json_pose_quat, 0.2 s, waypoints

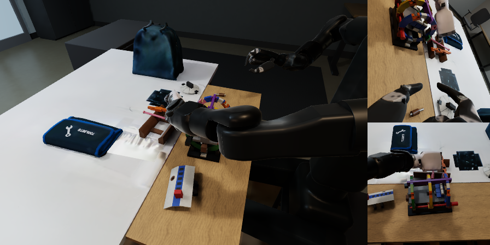R 364 -260 182, 58 68 -45, 71 -15 69, 21, tips 9 93 176, 9 135 188, -6 89 119, -24 94 123, -44 99 121. L 610 12 60, 70 -9 -71, -9 -100 4, 21, tips -13 102 175, -12 148 178, 3 103 116, 23 104 115, 41 111 118. Camera 312 608 570, 28 -72 -63, -93 -36 0
{"right": {"position": [0.364, -0.260, 0.182], "rotation": [0.003, 0.547, 0.653, 0.524], "gripper": 0.021, "thumb": [0.009, 0.093, 0.176], "index": [0.009, 0.135, 0.188], "middle": [-0.006, 0.089, 0.119], "ring": [-0.024, 0.094, 0.123], "little": [-0.044, 0.099, 0.121]}, "left": {"position": [0.610, 0.012, 0.060], "rotation": [0.035, 0.925, -0.033, 0.378], "gripper": 0.021, "thumb": [-0.013, 0.102, 0.175], "index": [-0.012, 0.148, 0.178], "middle": [0.003, 0.103, 0.116], "ring": [0.023, 0.104, 0.115], "little": [0.041, 0.111, 0.118]}}

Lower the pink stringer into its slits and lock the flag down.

{"right": {"gripper": 0.025}, "left": {"position": [0.613, 0.012, 0.052], "rotation": [0.033, 0.925, -0.032, 0.378], "gripper": 0.019}}
